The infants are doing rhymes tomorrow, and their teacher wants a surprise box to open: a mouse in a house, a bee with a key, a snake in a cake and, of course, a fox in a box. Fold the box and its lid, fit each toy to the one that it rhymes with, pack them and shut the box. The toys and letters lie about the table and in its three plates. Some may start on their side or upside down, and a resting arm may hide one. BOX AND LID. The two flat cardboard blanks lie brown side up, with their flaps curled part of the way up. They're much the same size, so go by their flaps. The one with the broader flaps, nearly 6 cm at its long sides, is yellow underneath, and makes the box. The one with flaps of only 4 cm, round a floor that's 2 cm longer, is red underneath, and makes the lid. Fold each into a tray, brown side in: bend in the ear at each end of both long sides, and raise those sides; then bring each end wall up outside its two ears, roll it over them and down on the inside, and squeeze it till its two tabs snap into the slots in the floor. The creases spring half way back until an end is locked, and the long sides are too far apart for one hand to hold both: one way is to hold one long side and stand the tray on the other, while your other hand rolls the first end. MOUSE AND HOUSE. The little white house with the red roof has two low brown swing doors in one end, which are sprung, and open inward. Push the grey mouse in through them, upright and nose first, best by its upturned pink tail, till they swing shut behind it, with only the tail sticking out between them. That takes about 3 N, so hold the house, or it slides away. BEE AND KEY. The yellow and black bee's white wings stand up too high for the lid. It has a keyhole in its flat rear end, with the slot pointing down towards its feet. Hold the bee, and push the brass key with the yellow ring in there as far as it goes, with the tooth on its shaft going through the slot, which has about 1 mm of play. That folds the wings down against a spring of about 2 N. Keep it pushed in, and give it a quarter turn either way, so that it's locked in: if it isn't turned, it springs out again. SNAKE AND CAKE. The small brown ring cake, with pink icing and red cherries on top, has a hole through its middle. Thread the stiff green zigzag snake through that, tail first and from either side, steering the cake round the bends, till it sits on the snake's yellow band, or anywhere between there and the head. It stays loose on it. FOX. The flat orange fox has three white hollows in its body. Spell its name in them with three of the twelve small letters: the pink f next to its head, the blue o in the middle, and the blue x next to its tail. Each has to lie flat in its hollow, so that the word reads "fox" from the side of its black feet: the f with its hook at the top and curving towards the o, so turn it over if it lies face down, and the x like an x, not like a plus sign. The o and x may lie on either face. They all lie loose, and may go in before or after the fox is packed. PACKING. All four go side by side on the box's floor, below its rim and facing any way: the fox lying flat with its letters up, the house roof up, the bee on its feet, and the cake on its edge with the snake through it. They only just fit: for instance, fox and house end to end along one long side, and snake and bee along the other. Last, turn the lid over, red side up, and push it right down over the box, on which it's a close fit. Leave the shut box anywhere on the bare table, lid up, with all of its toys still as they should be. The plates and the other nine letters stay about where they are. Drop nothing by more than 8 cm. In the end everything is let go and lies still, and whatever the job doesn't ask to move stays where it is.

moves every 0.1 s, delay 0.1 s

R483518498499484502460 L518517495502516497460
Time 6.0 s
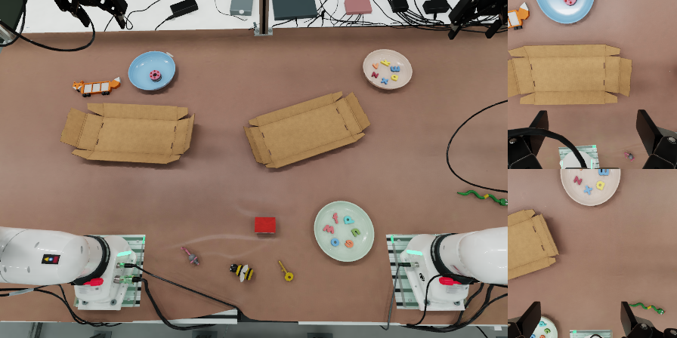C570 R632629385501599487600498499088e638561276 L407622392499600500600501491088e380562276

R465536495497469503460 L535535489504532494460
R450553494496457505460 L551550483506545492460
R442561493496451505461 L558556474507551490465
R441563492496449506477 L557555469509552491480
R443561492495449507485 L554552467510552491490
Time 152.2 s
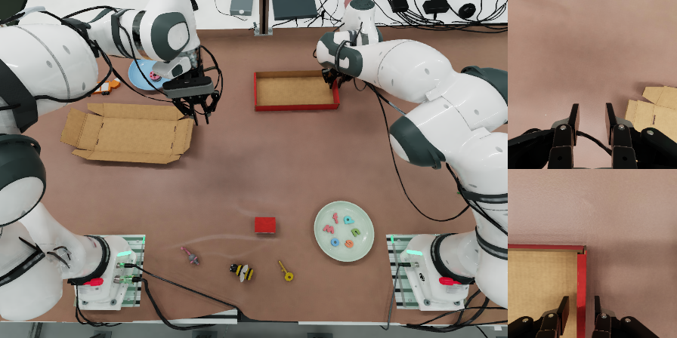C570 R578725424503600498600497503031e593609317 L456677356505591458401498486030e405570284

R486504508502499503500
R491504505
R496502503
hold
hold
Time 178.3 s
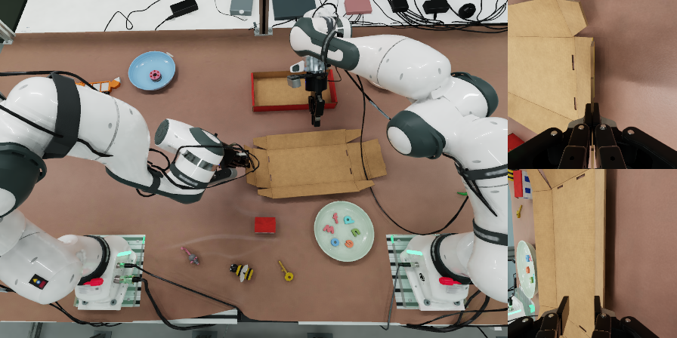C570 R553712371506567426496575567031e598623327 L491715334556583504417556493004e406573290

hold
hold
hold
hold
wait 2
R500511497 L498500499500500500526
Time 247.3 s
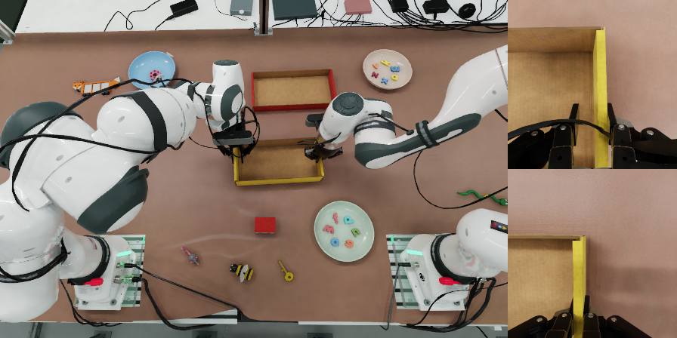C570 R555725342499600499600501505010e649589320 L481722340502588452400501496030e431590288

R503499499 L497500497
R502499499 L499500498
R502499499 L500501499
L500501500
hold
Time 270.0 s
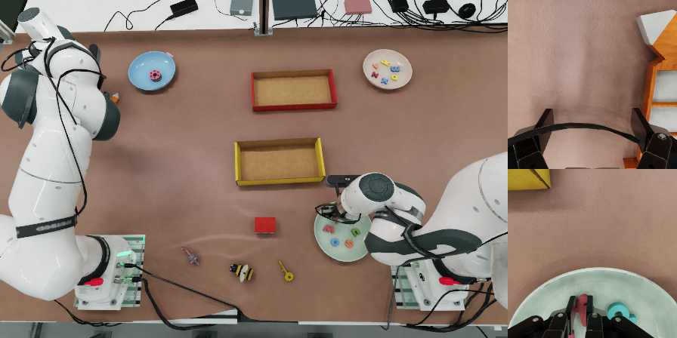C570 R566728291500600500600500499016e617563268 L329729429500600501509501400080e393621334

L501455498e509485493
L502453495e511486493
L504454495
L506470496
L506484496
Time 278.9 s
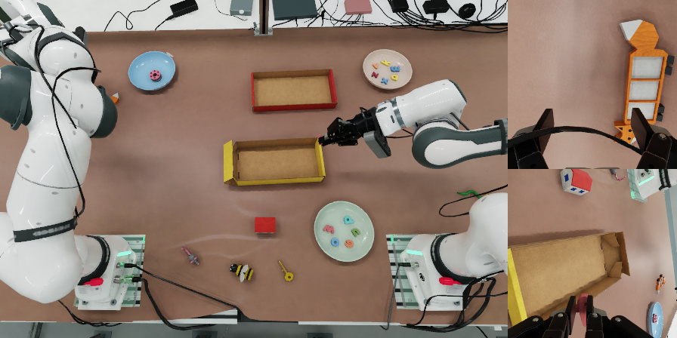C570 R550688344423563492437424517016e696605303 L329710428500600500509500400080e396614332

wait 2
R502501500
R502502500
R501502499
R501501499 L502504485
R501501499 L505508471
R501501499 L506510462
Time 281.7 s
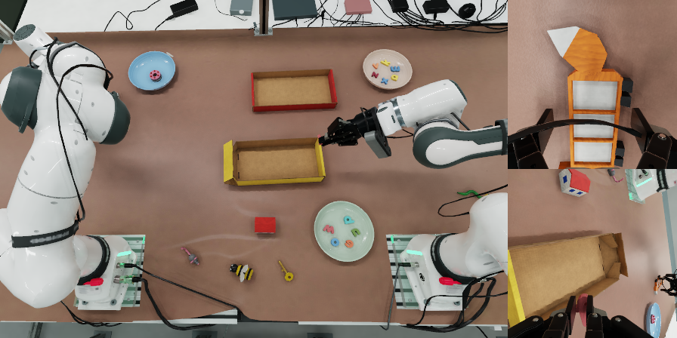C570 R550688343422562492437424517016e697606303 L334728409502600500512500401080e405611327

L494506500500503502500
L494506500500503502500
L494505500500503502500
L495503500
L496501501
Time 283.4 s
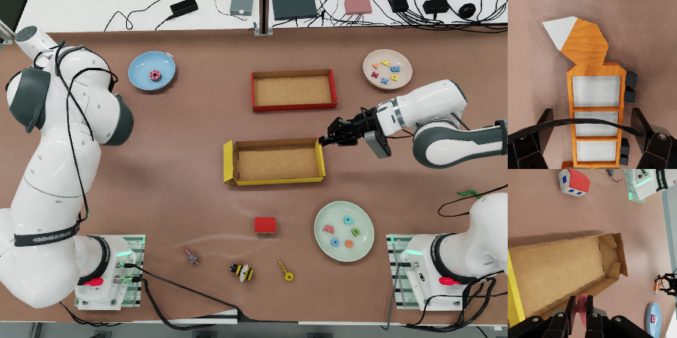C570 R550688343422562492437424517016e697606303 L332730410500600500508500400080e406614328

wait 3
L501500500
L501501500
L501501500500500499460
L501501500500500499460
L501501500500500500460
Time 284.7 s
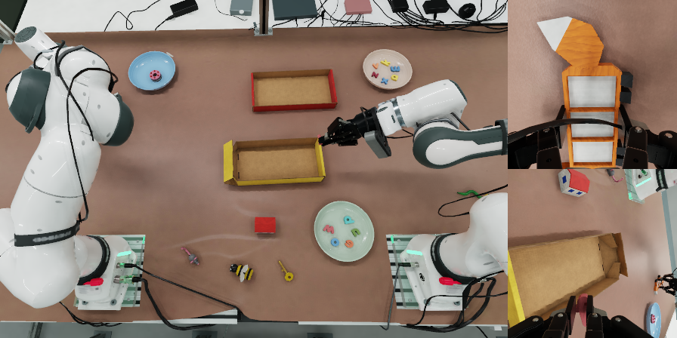C570 R550688343422562492437424517016e697605302 L332730409500600500509500400052e406614328

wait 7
R506499501488510496490 L500488500
R512499502476521492490 L500476500
R518499503467529487490 L500463500
R525503502464532483490 L501453499
R530507502463533480490 L503434496
R531510502463534478490 L504419493
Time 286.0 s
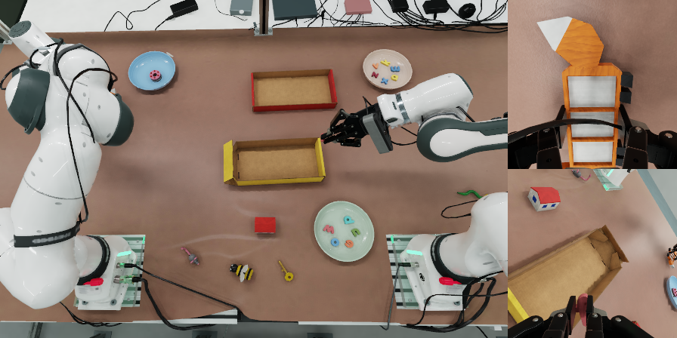C570 R551684344422562490443437553016e697602300 L331725411499600502509502400052e407613327

R532511502464536478490 L513411489
R531511503465537477490 L522409486498499498490
R531511503466538477490 L544431478498498498490
R531511504466538477490 L563453470498498498490
R530510505467539477490 L576476464497498499490
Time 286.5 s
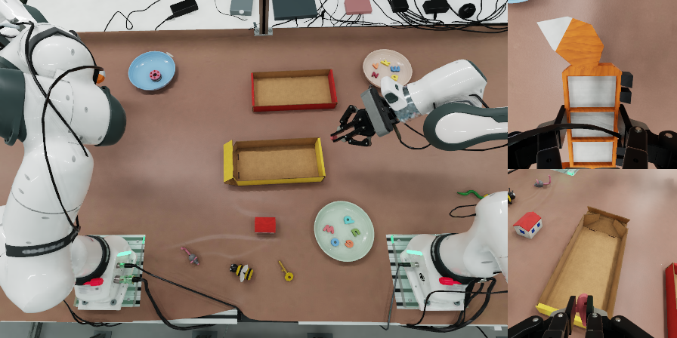C570 R559683344432572489474490596016e691586289 L338695411499600503507503400052e411599317

R530509507469541478490 L581489461496499500490
R530508509470542477490 L579494461497499501490e532474444
R530507510470542477490 L574494463498499501490e526475444
R530507510471543477490 L572493465
R529506511472543477490 L572491466
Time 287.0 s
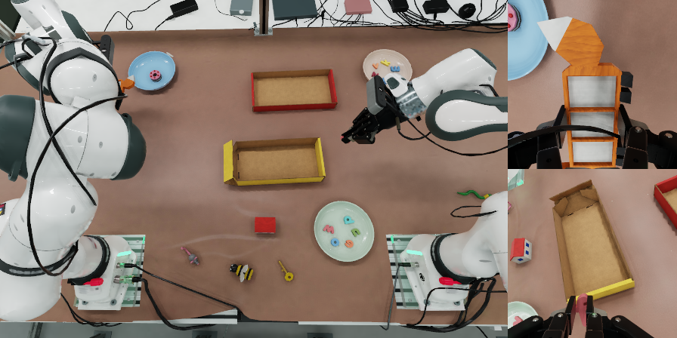C570 R566682343441580488521529593016e683576280 L367693401500600502507502400052e425593300

R529506511474544477490 L572490468
R528506511475545477490 L572491471
R528505511475546478490 L573491474
R528505510475546478490 L573492476e504487459
R522505509483532483490 L573492477499499501490e501488463
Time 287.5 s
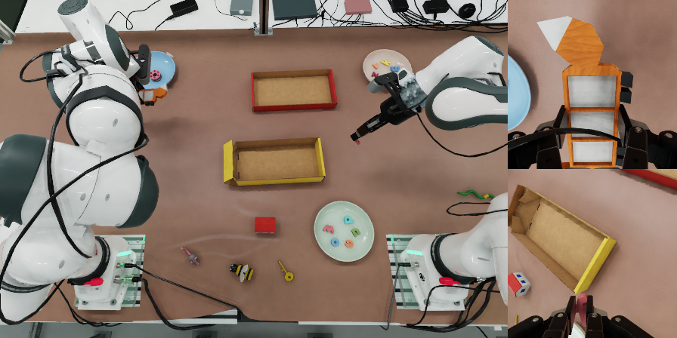C570 R575682344453588488576547545016e671567271 L401692390501600502506502400052e435590279

R515506509490518488490 L573492477
R509506508495508492490 L572492475
R506505506497504494490 L572492474
R506504506498503494490 L571491472
R505504506498502495490 L571491470
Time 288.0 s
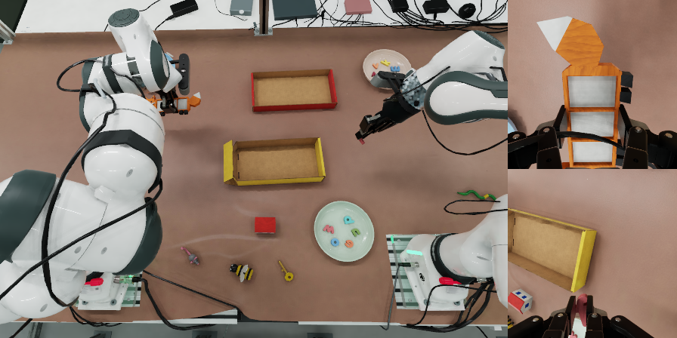C570 R579682345458590487587544523016e666565269 L431692380501600502506502400052e438590265

R505503506499501495490 L572492469498500501490e497495475
R504503505500500496490 L572493468e497497478
R502502503 L572493468498499502490
R501502501 L572492468498499502490
L572491471498499503490
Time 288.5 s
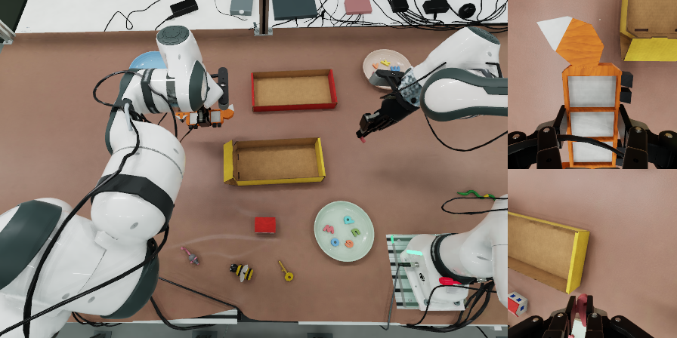C570 R580683347462592486589540522016e663564270 L461693367503600502505502400052e439590253

L573491474498499503490
L573492479499499504490
R500498499 L573493484500499505490
R500498499 L573494487500499506490e516521510
R500498499 L574496490501499506490e519525515
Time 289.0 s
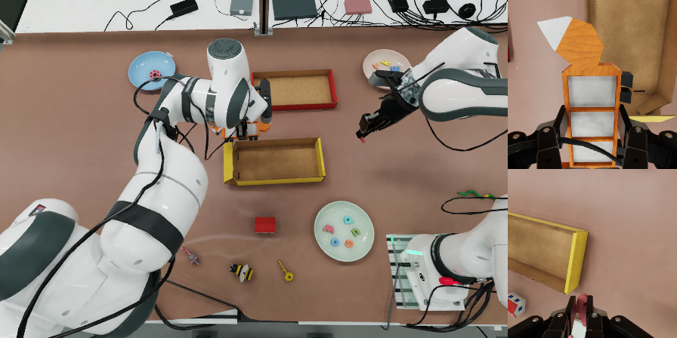C570 R580683347463592486589539522016e662564270 L488691356506600500504499400052e440592249

R500498499 L573497493501499507490
R500498499 L573497495501499507490
R500498499 L568510497502499507490
R500498499 L563523499503499507490
R500498499 L542547505503499507490
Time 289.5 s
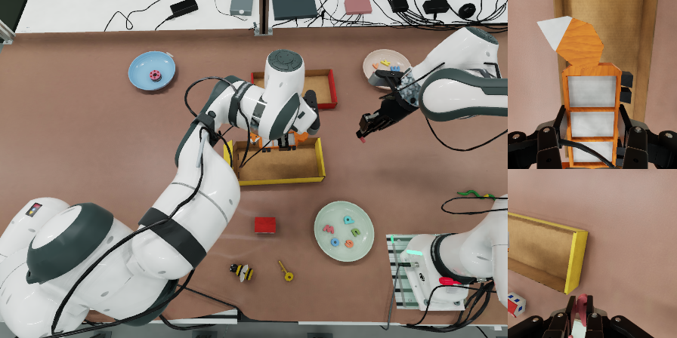C570 R580683347463592486589539521016e662564270 L521692346506600498504498400052e446601253

L523566509502499506490
L509552513502498505490
L505530515502498502490
R500501498 L506505513502498501490
R500502498 L509491510
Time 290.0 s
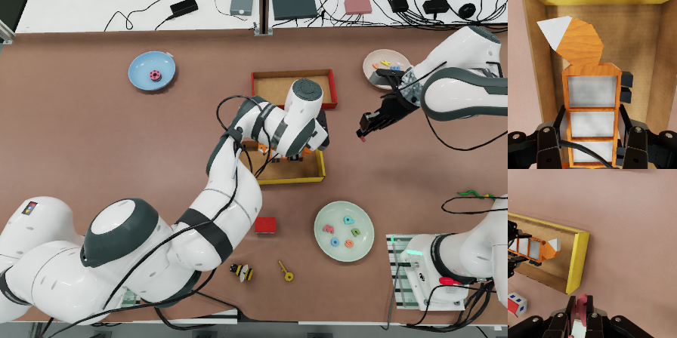C570 R580682347462592487589540522016e663564269 L527713345499600499503500400052e452614257

R501502498 L509487508
R500502499 L507488508
L504491507
L501495504
L499498501
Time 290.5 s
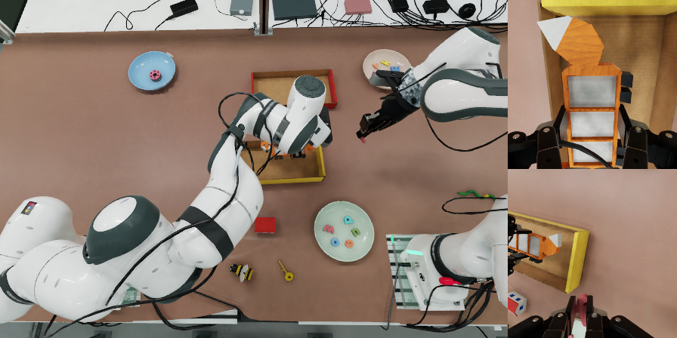C570 R580683347462592486589540522016e663564269 L530710347501600501504501400052e452614258

hold
L498501499
L498501499
hold
hold
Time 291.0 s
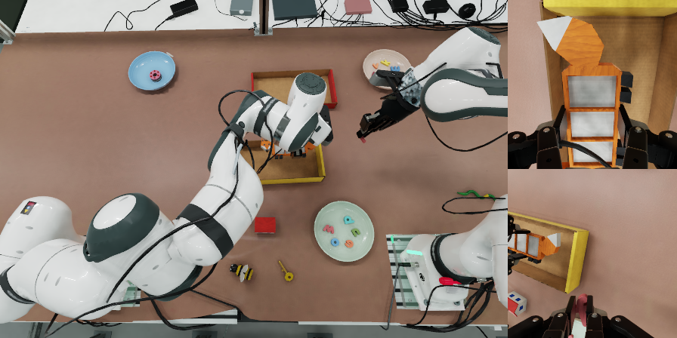C570 R580683347462592486589540522016e663564269 L530710347501600500505500400052e453615259

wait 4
L501508499
L503514498
L504521498
L506525498
L507526500
L508524501
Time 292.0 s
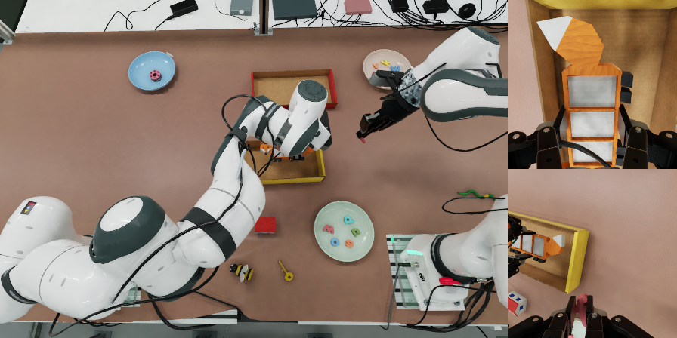C570 R580683346462592486589540522016e663564269 L529715346498600500504500400052e453617258

L508521502
L509514503500499496490
L510511503499499496490
L510510503499499496490
L510510502498499495490
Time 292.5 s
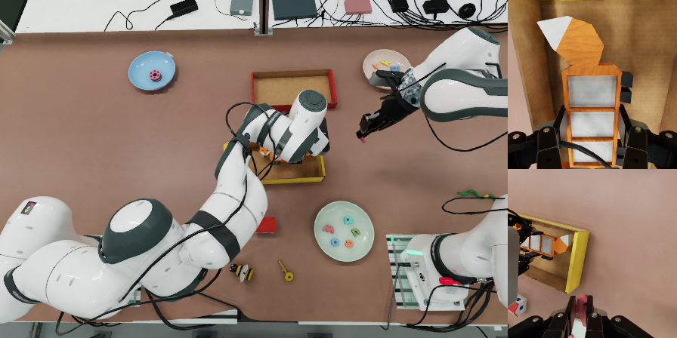C570 R580683347462592486589540522016e663564270 L528721346495600502504502400052e454621258

L510512502498499495490
L510513502499499495490
L510511503499499495490
L510508502499499495490
L510505502498499495490
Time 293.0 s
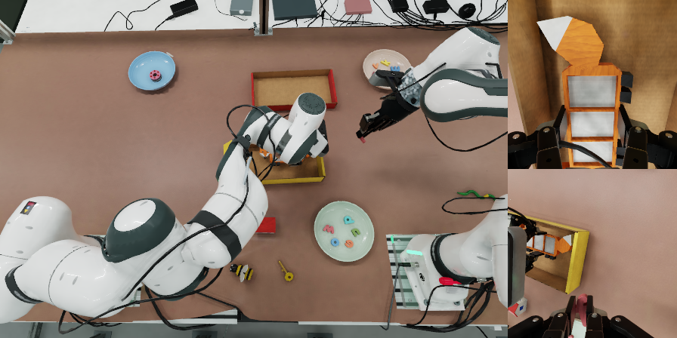C570 R580683347462592487589540522016e663564270 L528724346496600502504502400052e455622258

L510503502498499495490
L511503502498499495490
L511503502498499495490
L508502501499500496490
L505501501
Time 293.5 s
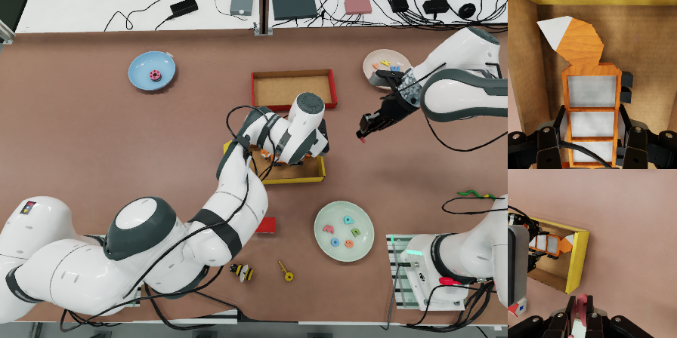C570 R580683347462592487589540522016e663564270 L530725346498600501505501400052e455623259

L503500500
hold
hold
hold
hold
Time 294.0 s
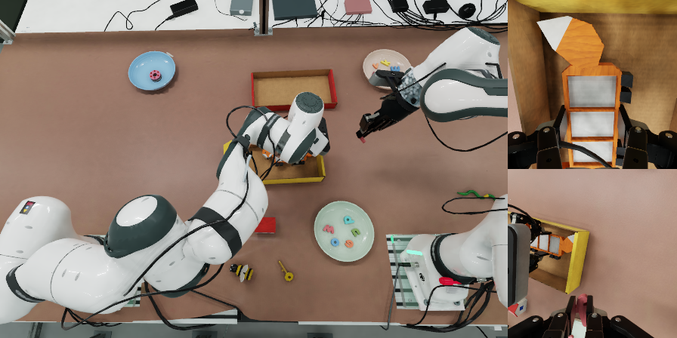C570 R580683347462592487589540522016e663564270 L531725346500600501506501400052e455623260

hold
L499503499
L500505500
L500506500
L500508501
L500510501
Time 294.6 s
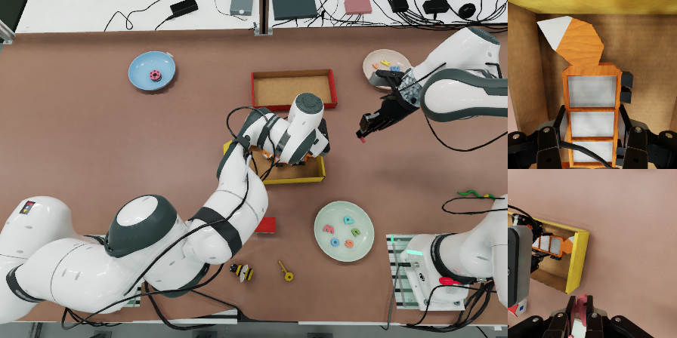C570 R580683347462592487589540522016e663564270 L531726346500600501505501400052e455623260

L500509502
L500507502
L501505502
L501503502
L500503502
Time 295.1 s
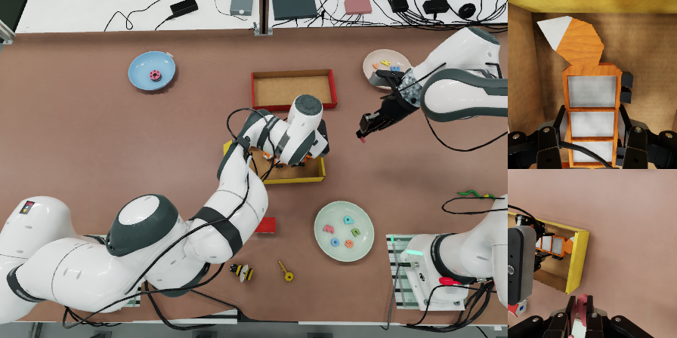C570 R580683347462592487589540522016e663564270 L531728346500600500505500400052e455624260

L500503502
L500503502
L499503502
L499502502
L499502501
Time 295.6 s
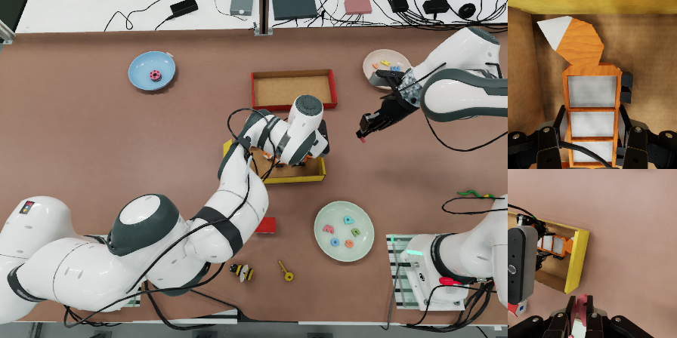C570 R580683347462592487589540522016e663564270 L531729346500600501505501400052e455624261

hold
L501497500
L500497500
L500497500
L500497500
L500497500500500500514
L500498499500500500512
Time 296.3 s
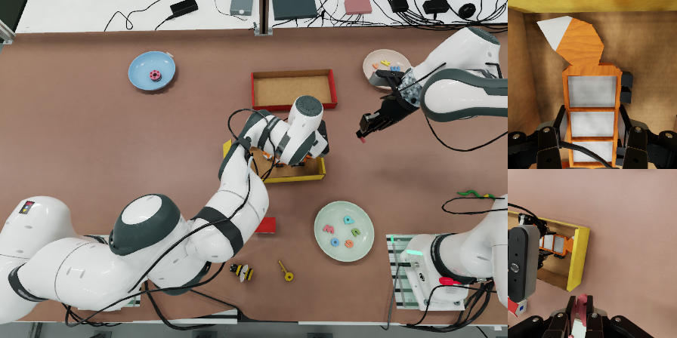C570 R580683347462592487589540522016e663564270 L531729347500600501505501400052e455625261

L499498499500500500512
L499499499499500501507
L499499498
L499500498
L498500498
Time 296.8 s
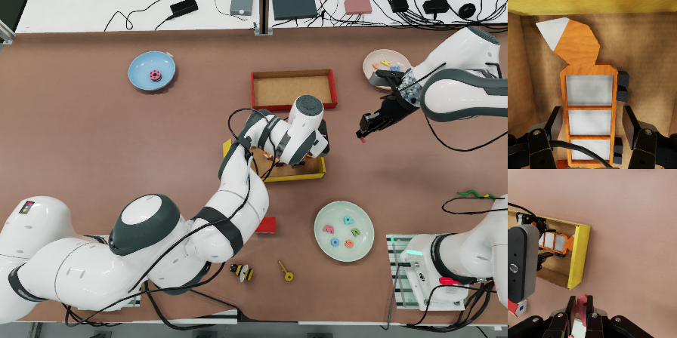C570 R580683347462592487589540522016e663564270 L532729347500600501505501400064e455625261

L498500498
L498500499
hold
hold
hold
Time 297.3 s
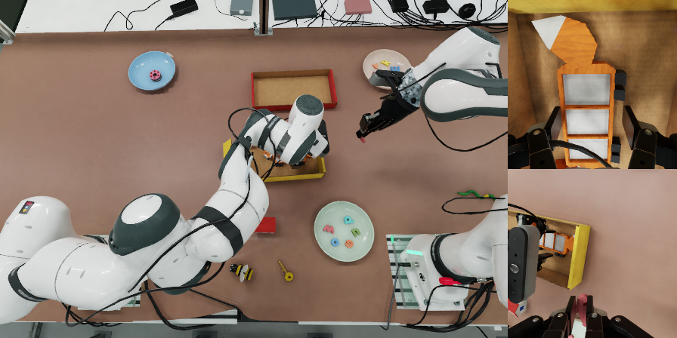C570 R580683347462592487589540522016e663564270 L531729346500600500505500400064e455625261

hold
L500489500
L500479500
L499466500
L498457498
L497444496
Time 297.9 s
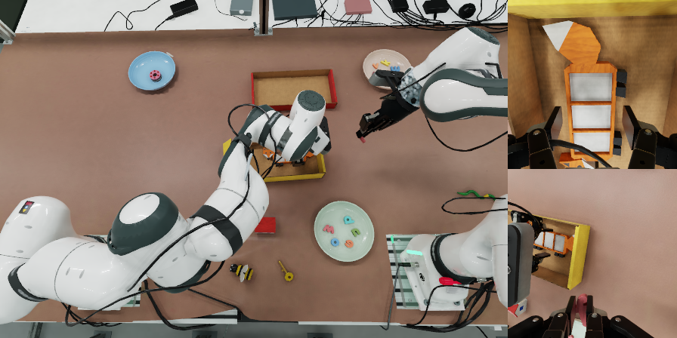C570 R580683347462592487589540522016e663564270 L532724348500600500504500400064e455623261

L496435494
L492428492500496499500
L487426491500493498500
L475445490499486495500
L463466487498481493500
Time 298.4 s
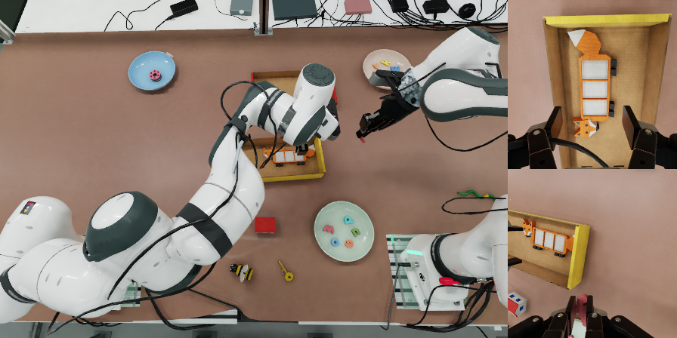C570 R580683347462592487589540522016e663564270 L533700349502600501506501400064e452613259

L445487483497472489482
L433499481496465484482
L430505483493458479483
L428507486490454477500
L427507488486452476500
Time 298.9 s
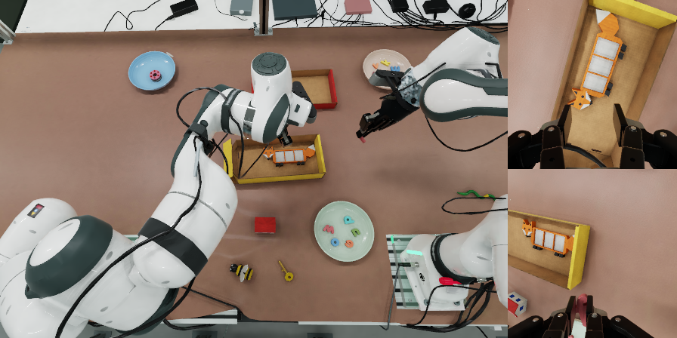C570 R580683347462592487589540522016e663564270 L516692349517598503541495409046e444599248

L426506488483452476500
R476505506500504496490 L423505484481454476500e445440499
R452510513500508491490 L419505478479456476500e437437505
R431517517501511486490 L418506468477460477500
R422524519502512481490 L419507460475462477500
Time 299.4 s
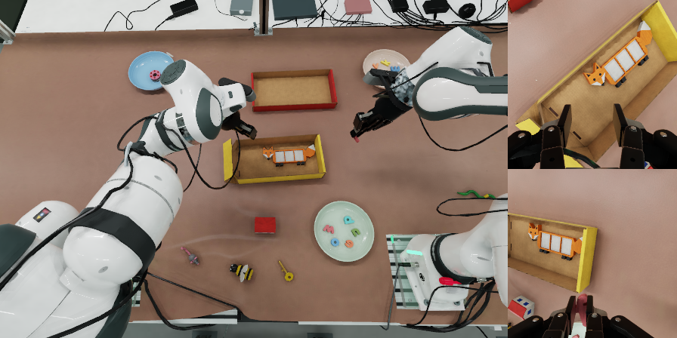C570 R572683347462591487590540517016e656563271 L489691352544590505578465448046e431584243

R420530517503513478490 L421512454474465478500
R422532514504514477490 L423517452473467479500
R425533507505516477490 L440541457477474484500e445465535
R427532499505517478490 L457561463482481489500e448471568
R430534497504518480490 L478553472488490494500
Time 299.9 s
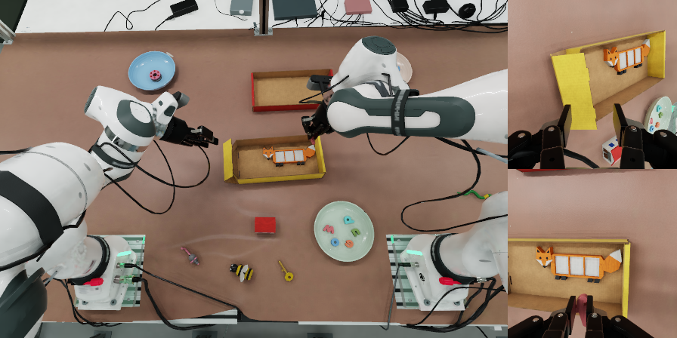C570 R543689349479598493598521504016e620563274 L463691344563578505578438490046e413570245

R431535499504517481490 L493535479493496495500
R455550505503513486490 L501514486496498496500
R476566510502509491490 L502509489498499498500
R497569512501506495490 L501509489
R507563514500504497490 L499510489
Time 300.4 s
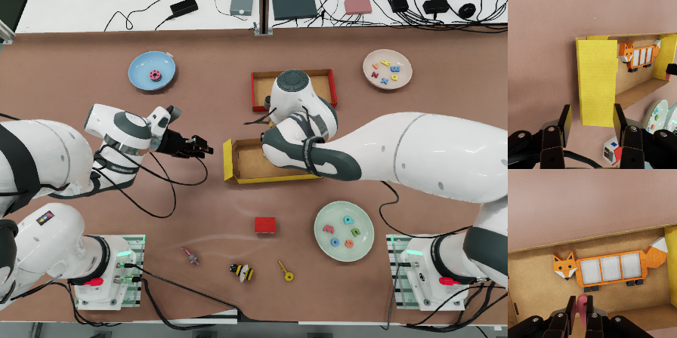C570 R518707344499600500599501488016e588578269 L458702340567574504574433503046e405565260

R508543513 L498509490
R505526511 L497507491
R502511509 L496505494
R501503507 L498503497
R502500506 L499501499
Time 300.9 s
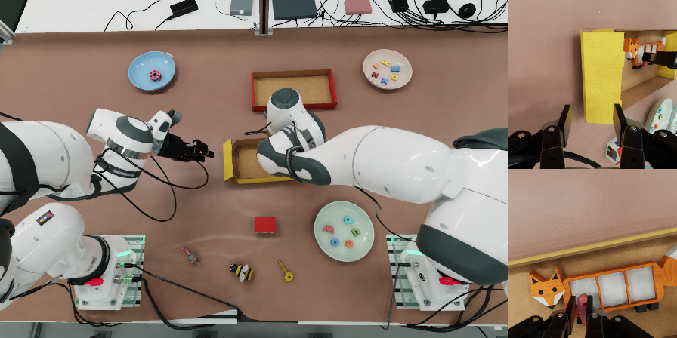C570 R519723346502600500599498486016e579587272 L458704338566575503575434503046e404564261

R503500505
R504500505
R505500504
R503499502
R502498500
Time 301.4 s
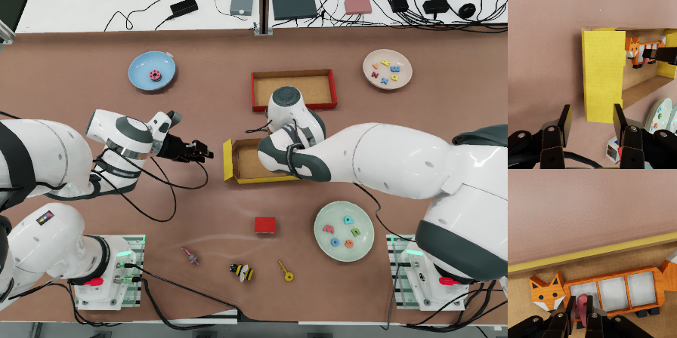C570 R519723348501600500599499485016e579587273 L457704337567574503574433504046e403564261

R500497497
R499497496
R500497497
R501498498
R503499499
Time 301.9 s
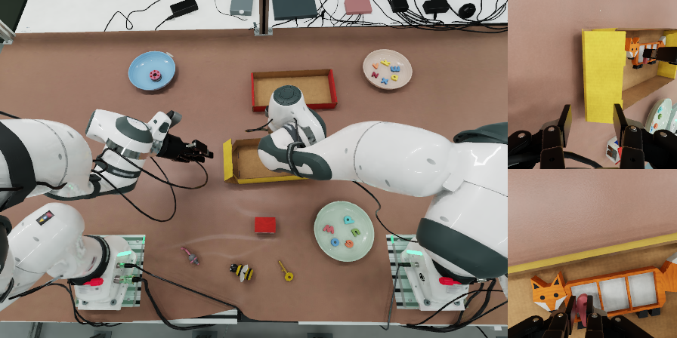C570 R519723348500600500599500486016e579587274 L457704337567574503574433504046e403564261

R503500499
R504501499
R503501499
R503500499
hold
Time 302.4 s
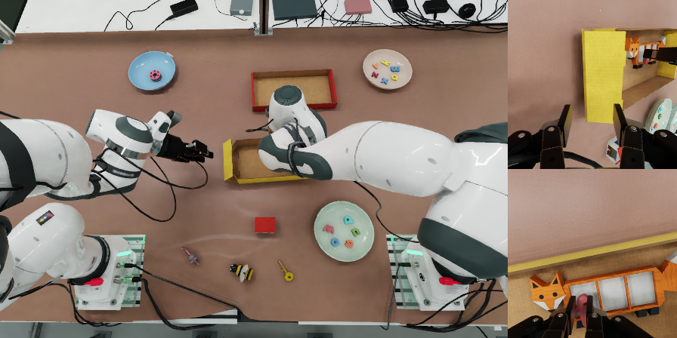C570 R519723348501600500599499485016e580586274 L457704337567574503574433504046e403564261

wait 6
R500501502
R501502503
R501503503
R501504504
R502505505
R502505506
R501505506
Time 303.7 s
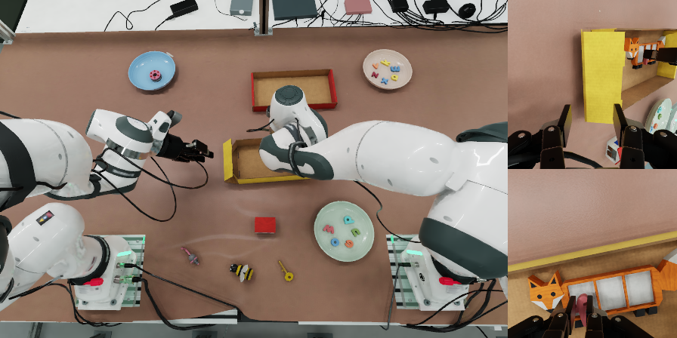C570 R520723348500600499599500485016e580586274 L458704338567574503574433504046e403564261

R501505506
R500505505
R500505505
R500505504
R500505504
R499505504
R499504503
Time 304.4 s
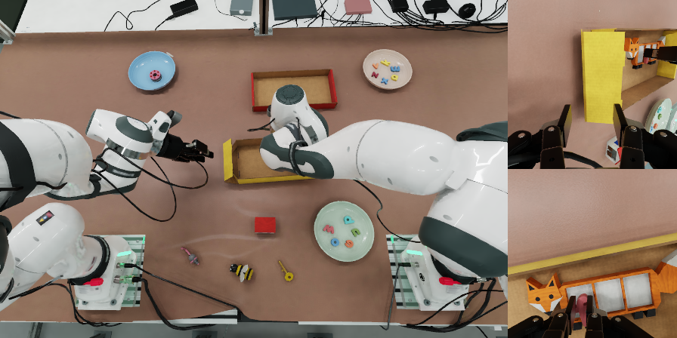C570 R521723348500600500599499485016e580586274 L458704338567574503574433504046e403564261

R498504503
R497502502
R496501502
R496500501
R497499501
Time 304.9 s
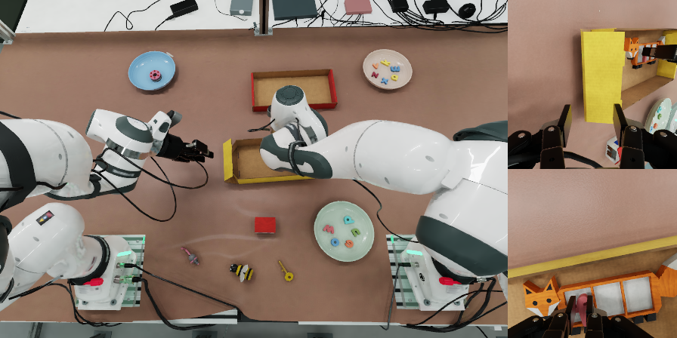C570 R521724349501600500599499486016e580587275 L458704337567574503574433504046e403564261

hold
hold
hold
hold
hold
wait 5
